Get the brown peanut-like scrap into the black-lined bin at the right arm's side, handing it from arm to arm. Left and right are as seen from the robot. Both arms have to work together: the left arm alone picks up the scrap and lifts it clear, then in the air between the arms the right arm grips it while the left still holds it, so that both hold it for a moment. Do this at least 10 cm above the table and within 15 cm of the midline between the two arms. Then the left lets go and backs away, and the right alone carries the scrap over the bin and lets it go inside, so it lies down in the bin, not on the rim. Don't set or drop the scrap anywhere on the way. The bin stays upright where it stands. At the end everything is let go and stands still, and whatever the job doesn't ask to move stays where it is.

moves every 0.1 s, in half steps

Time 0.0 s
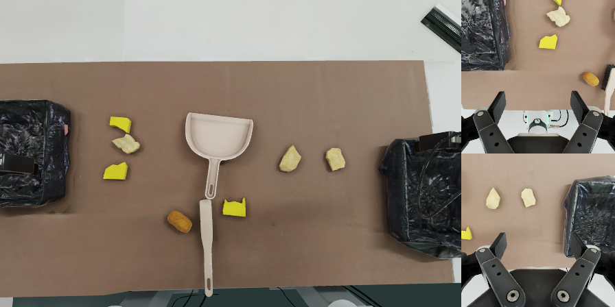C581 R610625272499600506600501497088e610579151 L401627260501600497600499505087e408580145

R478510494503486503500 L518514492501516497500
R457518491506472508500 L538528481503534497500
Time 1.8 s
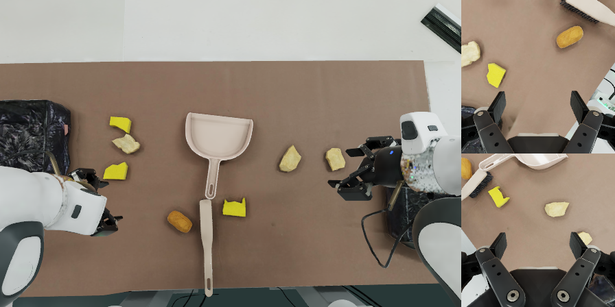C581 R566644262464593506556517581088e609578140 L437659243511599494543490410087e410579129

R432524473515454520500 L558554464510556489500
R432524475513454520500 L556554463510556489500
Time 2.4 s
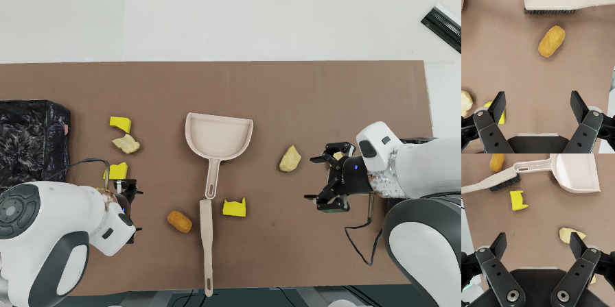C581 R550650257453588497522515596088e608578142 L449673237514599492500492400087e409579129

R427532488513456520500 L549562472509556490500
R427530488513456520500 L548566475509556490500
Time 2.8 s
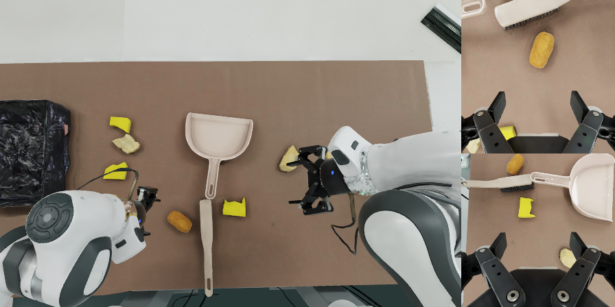C581 R540655254447584490497511599088e607579146 L455682233515598490471495404087e409579130

R446518495509468516500 L533554490505540491500
R449514498508472514500 L525550493505536491500
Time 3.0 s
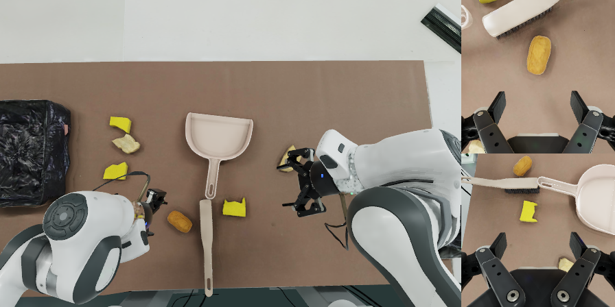C581 R536658252446583486488509599088e606579148 L457687231515598489461496408087e410579132

R451508502508472514500 L523546497505534491500
R450506500508472514500 L522544495505534491500
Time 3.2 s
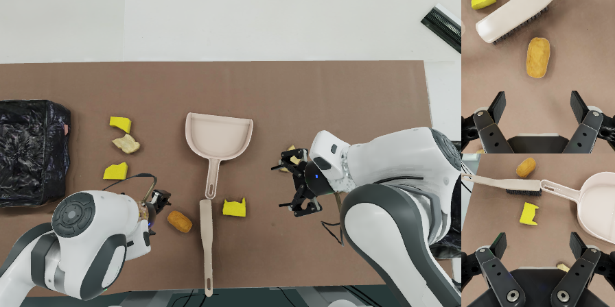C581 R533659252446583484481506598088e605579150 L458690231515598488453497412087e410579134

R460502502506480513500 L518534496503524492500
R465502500505482511500 L514530498504516494500
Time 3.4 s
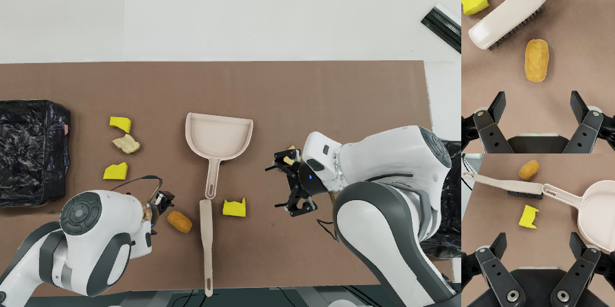C581 R531660251445582483476505597088e605580151 L459693231515598487448497415087e411579136

R470500500502484510500 L511526500504510494500
R470498500502486510500 L509526500504506494500
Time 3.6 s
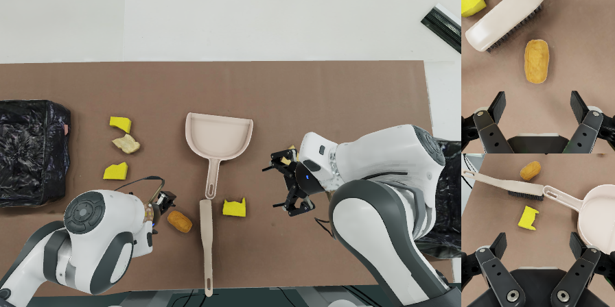C581 R529661251445582482473503596088e604580152 L459695231515598487446498416087e411579137

R471496499502486510500 L509524500502506495500
R473496499502488510500 L509524500502504495500
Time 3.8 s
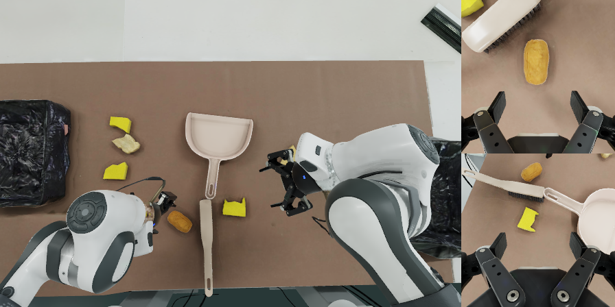C581 R528661251445581481470502595088e604580153 L459696230515598487445498416087e411579137

R473496499500488511500 L511522500502504495500
R473496499500488511500 L511522500502504495500
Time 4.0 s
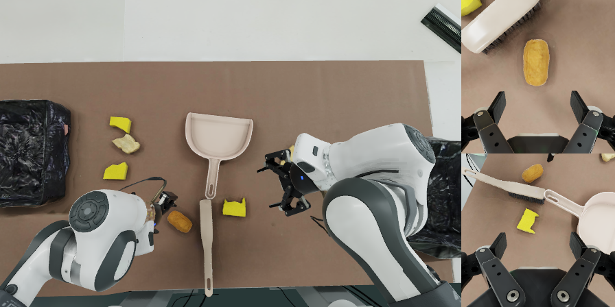C581 R527662251445581480468501595088e604580154 L459698230515598487445498417087e411579138

R478496499500490509500 L511518500504504494500
R482494499499492507500 L509512500505502496500
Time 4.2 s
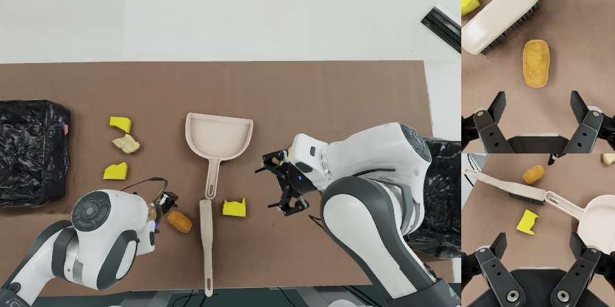C581 R526662251445581479466501594088e603580154 L460699230515598487444498417087e412579139

R485492500499494507500 L507508501505502496500
R487490501499496507500 L507504501
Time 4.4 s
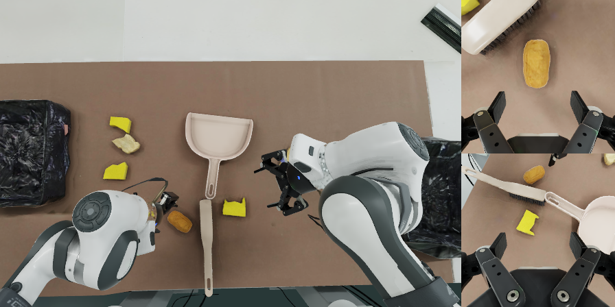C581 R525662251445581479466501594088e603581155 L460699230515598487444498417087e412579139

R489490500499496507500 L507502501
R489490500499496507500 L507502501
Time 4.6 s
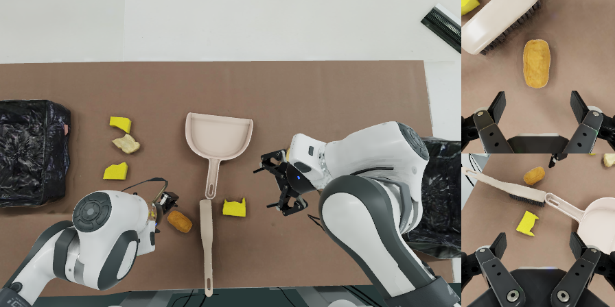C581 R525662251444580478465501594088e603581155 L460699230515598488444498417087e412579139

R492492501 L507502501
R496496502 L506502499
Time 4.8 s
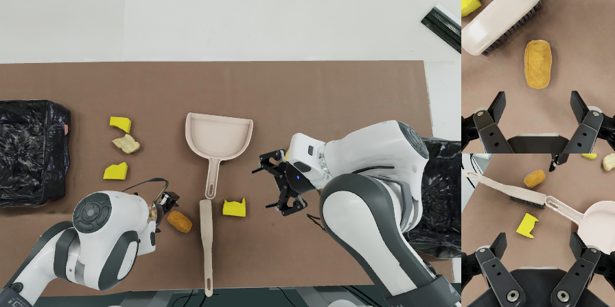C581 R524661251443579478464500593088e603581155 L460700231516598488444499417087e412579139

hold
hold
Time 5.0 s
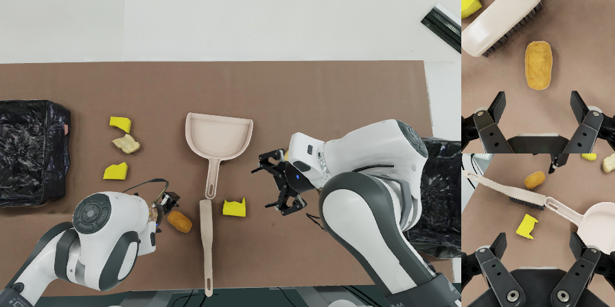C581 R524661251443579477464500593088e603581156 L461700231517598488443500418087e412579139

R503500501
R504498500
